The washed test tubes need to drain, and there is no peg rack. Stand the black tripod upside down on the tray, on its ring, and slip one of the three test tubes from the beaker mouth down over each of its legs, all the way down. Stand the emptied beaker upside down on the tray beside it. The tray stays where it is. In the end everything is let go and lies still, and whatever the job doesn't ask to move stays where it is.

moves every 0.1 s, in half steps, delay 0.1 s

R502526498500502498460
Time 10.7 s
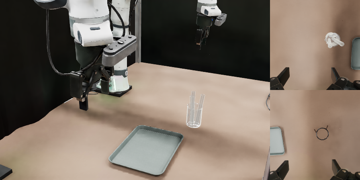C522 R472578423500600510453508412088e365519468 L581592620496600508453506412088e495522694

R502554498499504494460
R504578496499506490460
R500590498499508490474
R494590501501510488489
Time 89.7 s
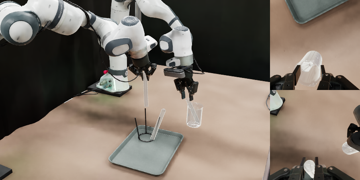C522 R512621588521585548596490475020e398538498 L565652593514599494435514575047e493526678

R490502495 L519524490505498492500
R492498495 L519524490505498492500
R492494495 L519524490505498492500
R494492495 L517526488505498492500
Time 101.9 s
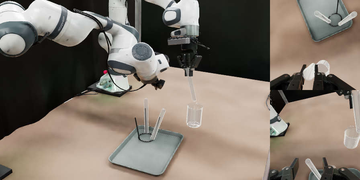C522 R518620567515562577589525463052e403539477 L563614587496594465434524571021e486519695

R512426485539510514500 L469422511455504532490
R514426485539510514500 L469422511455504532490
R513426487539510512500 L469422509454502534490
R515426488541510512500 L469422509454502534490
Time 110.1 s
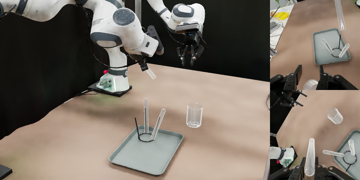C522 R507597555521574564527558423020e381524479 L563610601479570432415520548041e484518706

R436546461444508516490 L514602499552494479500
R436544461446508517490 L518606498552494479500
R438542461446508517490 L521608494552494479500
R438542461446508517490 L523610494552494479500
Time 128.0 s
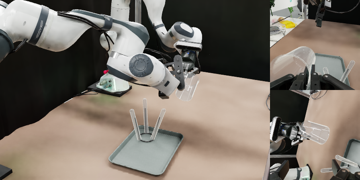C522 R533600529534540585507589456087e399540454 L551614567469538413405491530008e495523689

R569424475560508488500 L477422453453494529493
R550444485545506491500 L478430458455494528493
R531464495529504491500 L482440462459494526493
R516478506519502494500 L487450469466496523493
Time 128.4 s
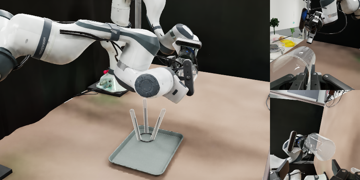C522 R541593524539520590509596475087e403546448 L547603560468513406406485530008e496523688

R505482513513500495500 L494464481476498516493
R501482514508500497500 L495468485480498514493
R501484512508500497500 L497468488481498512493
R499490508506500497500 L497468486481496512493
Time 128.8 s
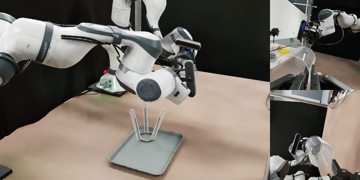C522 R542591525539517591510597478087e404548447 L545599557469502405406482530008e497524687

R500498504 L495472487483498510493
L495476489485498511493
R500506502 L495476491485498511493
R500506500 L497476492485498511493
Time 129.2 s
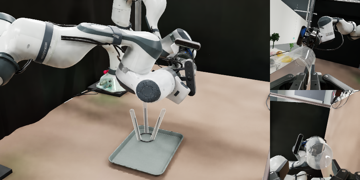C522 R542590526539514591511597480087e404548447 L544596555470495405407480530008e498525686

R500506500 L497480494485498509493
R500504500 L498486496489500507493
L500490500491500505493
L502490500493500505493
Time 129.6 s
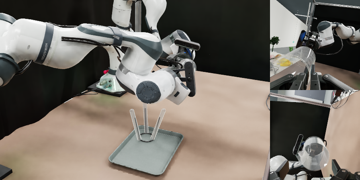C522 R542590526539514591511597480087e404548447 L544594554471491405407479531008e498525685

L502490500493500505493
L502490500494500503493
L502494500
hold
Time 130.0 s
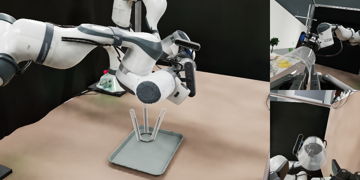C522 R542591526539514591511597480087e404548447 L544593554471488405407479531008e499525685

hold
hold
hold
hold
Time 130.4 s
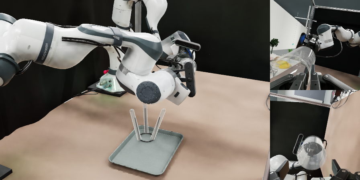C522 R542591526539514591511597480087e404548448 L544593554471487405407479531008e499526685

hold
R508502519
R516506538
R525508555
R532512564
R538512560
R541514554
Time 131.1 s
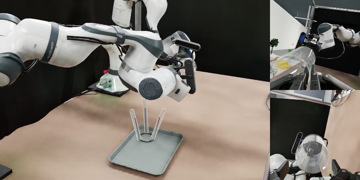C522 R543592535537516591512597479087e407549451 L544593554471487405407479531008e499526685

R538514542
R537512534
R530508517
R524506504
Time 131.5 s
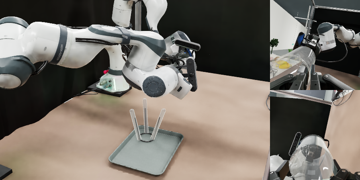C522 R546593542538515591512597479087e410552454 L544593554471487405407479531008e499526685

R519504496
R517504494
R515504495
R512506497
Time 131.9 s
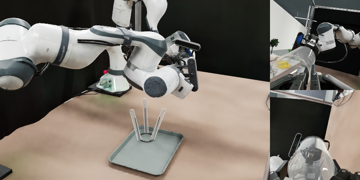C522 R547593542538514591512597479087e411553455 L544593554471487405407479531008e499526685

R510506499
R508504501
R504502502500500502460
R502500502500500502460
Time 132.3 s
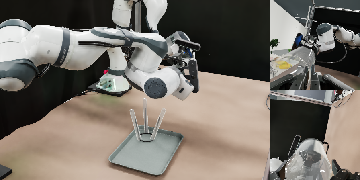C522 R549594542539514591511597480087e412554455 L544593554471487405407479531008e499526685

R500498502498498500460
R498500500498498500460
R498500500498500500460
R498502500500500500460
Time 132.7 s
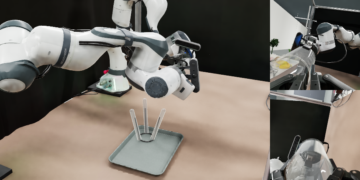C522 R549593542539515591511597480078e412554455 L544593554471487405407479531008e499526685

R496502502
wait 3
L498500500502500500533
L498500500502500500533
L498500500502500500532
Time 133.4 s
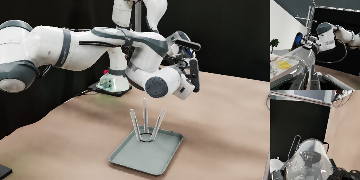C522 R549594542539515591510597480078e412554455 L544593554471487405407479531021e499526685

L498500502502500502519
R498496498 L500502504502500502507
R498494496 L502502504
R498494496 L502502504
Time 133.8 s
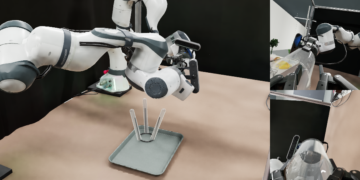C522 R549594542539515591510597480078e412554455 L544593553471487405407479532040e499526685

R498494496 L502502504
R498494496 L502502504
R498496496 L502502504
R498496496 L500502504
R498496496 L500502504
R498496498 L504504519
L508506535
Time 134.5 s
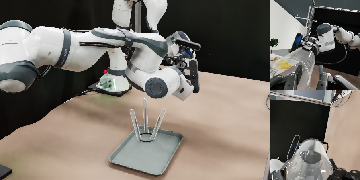C522 R549594542539515591510597480078e412554455 L544593554471487405408478531040e499526685

L513508554
L513506570
R487516493490498503490 L512504580
R477536486479498508490 L510504583
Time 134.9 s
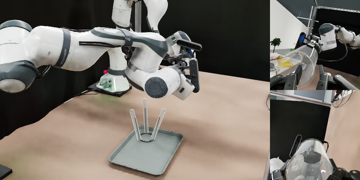C522 R549593542539515591511597480078e412553455 L548595561473487405407477529040e499525687

R462558474467496513490 L508504583
R451574467456496518490 L506504581
R445580464452496521490 L498502558
R443582464450496521490 L492500535
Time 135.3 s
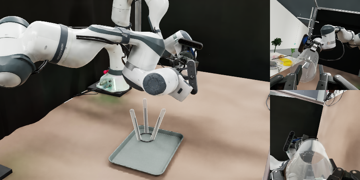C522 R544602537537530588508593465078e409549456 L552596572473487404407477529040e499524691

R443582466449496523490 L486498517498504496500
R443582466449496523490 L483496508498506496500
R443582466449496523490 L485496507498506496500
R443580466450498521490 L485496507498506496500
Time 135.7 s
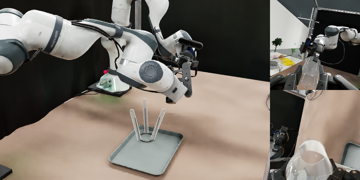C522 R537614532531553579502583444078e405543460 L551596573473487405407477529040e499523692

R443580464450498521490 L489498507
R443578464450498521490 L493498505
R444576462450498521490 L497500506
R446576462450498521490
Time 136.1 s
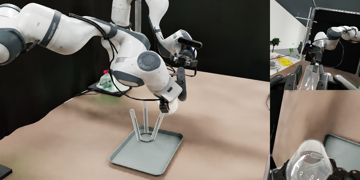C522 R530626527524573564497567426078e403540465 L550596574471487405408477531040e499523692

R446574460450498519490
R446574460450498519490
R446574460450498519490
R446574460448500519490
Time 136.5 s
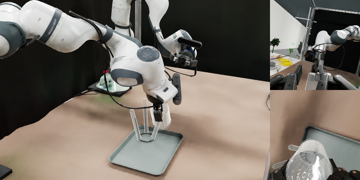C522 R522637521516587546494547412078e402538470 L550596574471487405408478531040e499523692

R450574463448500519490
R453576465448500517490
R463574472452500515490
R474568477456500514490
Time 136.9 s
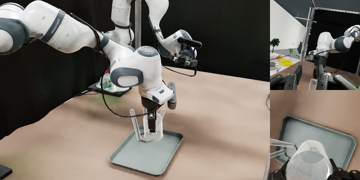C522 R515648516507597524493525403078e402538476 L550596574471487405408478531040e499523692

R484562482463500512490
R495546487473500507490
R505542492479500506490
R511538493481502504490
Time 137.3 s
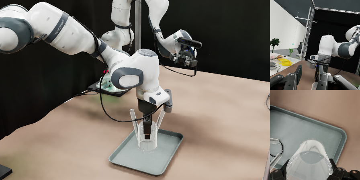C522 R511655514503599512493512401078e403539479 L550596574471487405408478532040e499523692

R515536493483502504490
R517534496483502504490
R518532498484502502490
R520530498484502502490
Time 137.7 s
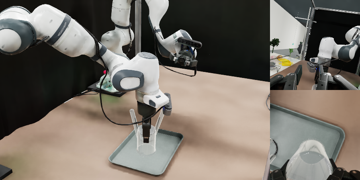C522 R510659513501600507493507400078e405541480 L550596574471487405408478532040e499523692

R518530500486502503490
R518528500486502503490
R518522500488502503490
R520518500488502501490
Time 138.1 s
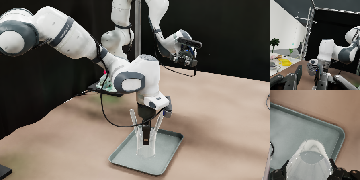C522 R510662513500600505494505400078e406542481 L550596574471487405408478532040e499523692

R520512500490502501490
R520510498490502499490
R518510498490502499490
R518510498490502499490
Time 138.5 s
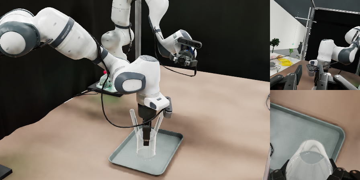C522 R510662513500600504493504400078e407543482 L550596574471487405408478532040e499523692

R516510502492502501490
R514508503
R510504503
R506500499
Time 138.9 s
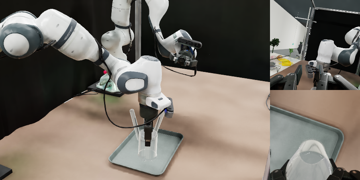C522 R512664513499600500493500400078e408545483 L550596574471487405408478532040e499523692

R500498496
R496496496
R494496497
R494496499
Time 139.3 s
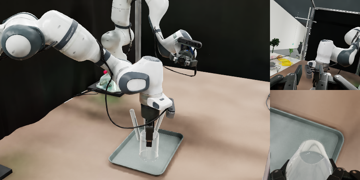C522 R513664513499600500492500400078e409545484 L550596574471487405408478532040e499523692

R494496499
R494496499
R494496499
R494496499
R494496499
R494496499
R494496499
R494498499
R494500499
R494500499
R496502500
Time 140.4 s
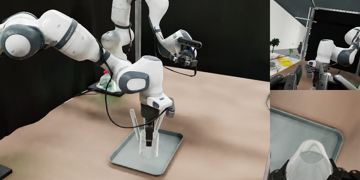C522 R513663513499600500492500400078e409545483 L550596574471487405408478532040e499523692

hold
hold
hold
hold
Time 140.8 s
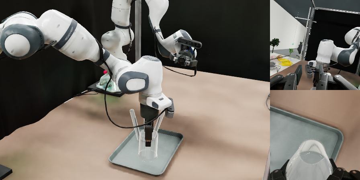C522 R512663513499600500492500400078e408545483 L550596574471487405408478531040e499523692

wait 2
R502506502
R502512502
R504518502500500498490
R506522503
R508524501498500496490
R508528501
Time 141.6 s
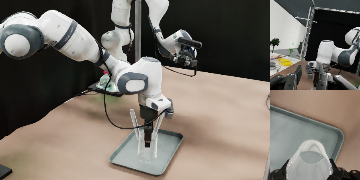C522 R511665513499600500493500400078e409545483 L550596574471487405408478531040e499523692

R510530501
R510532501
R514532501
R514534499
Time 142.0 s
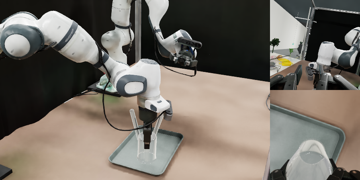C522 R511667513500600500493500400078e409545483 L550596574471487405408478531040e499523692

R516534500
R516534500
R516534500
R516534500
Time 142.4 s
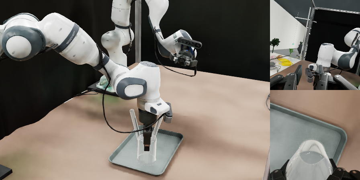C522 R511670513500600500494500400078e410546483 L550596574471487405408478531040e499523692

R516532498
R516532498
R516532498
R516536498
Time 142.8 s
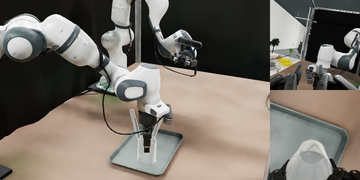C522 R511671513500600500494500400078e410547483 L550596574471487405408478531040e499523692

R516538498
R516542498
R500500500500500500490
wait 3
R500500500500500500514
R500500500500500500510
R500500500500500500510
R500500500500500500507
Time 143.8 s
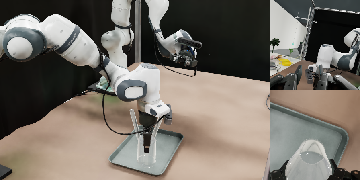C522 R511671513500600500494500400088e410547483 L550596574471487405408478531040e499523692

hold
R498504500
R498504500
R498504500
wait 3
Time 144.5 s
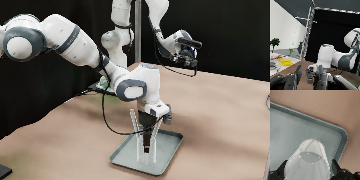C522 R510671513500600500494500400087e410546483 L550596574471487405408478531040e499523692

R502482500
R502464500
R502440500
R500420500
R496410502
R496406504
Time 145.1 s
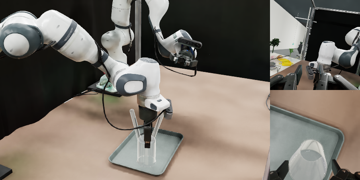C522 R511662512501600499494499400087e407543483 L550596574471487405408478531040e499523692

R495406508
R497408510
R499436512504498504500
R501464512506498505500
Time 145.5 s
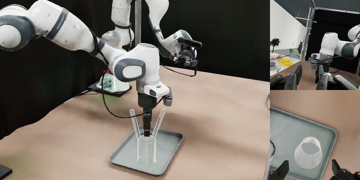C522 R510648512501600498493498400087e402538483 L550596574471487405408478531040e499523692

R503486512506498505500
R503500510506498505500
R505502511506500505500
R505500511506500505500
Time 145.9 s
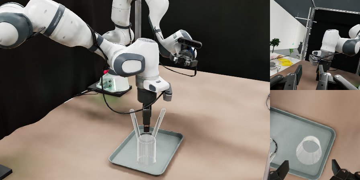C522 R510647512501600498493498400087e401537483 L550596574471487405408478531040e499523692

R507500509
R509500507
R510504505
R508506503
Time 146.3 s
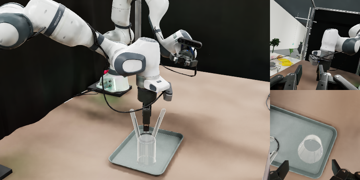C522 R510646513500600500493500400087e401538483 L550596574471487405408478531040e499523692

R506506501
hold
hold
R498496500
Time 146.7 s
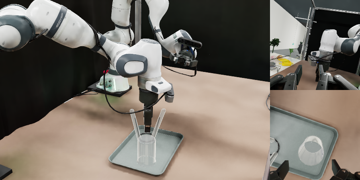C522 R511647513499600501493501400087e403539483 L550596574471487405408478531040e499523692

R496496500
R496496500
R496498500
R496498498
R496498498
R496498498
R496498498
R496498498
R496498498
R496498498
R496498498
R496498498
R496498498
R496498498
hold
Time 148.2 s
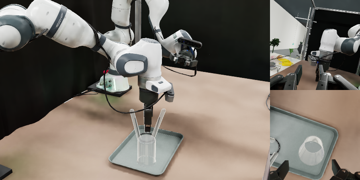C522 R511647514499600501493501400087e403539483 L550596574471487405408478531040e499523692

hold
hold
hold
hold
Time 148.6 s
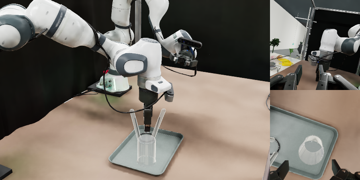C522 R511647513499600500493500400087e402538483 L550596574471487405408478531040e499523692

hold
hold
hold
hold
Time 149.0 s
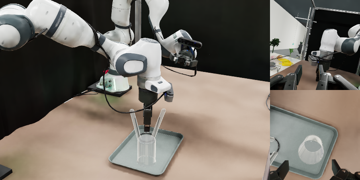C522 R510647513499600500493500400087e402538483 L550596574471487405408478531040e499523692

done
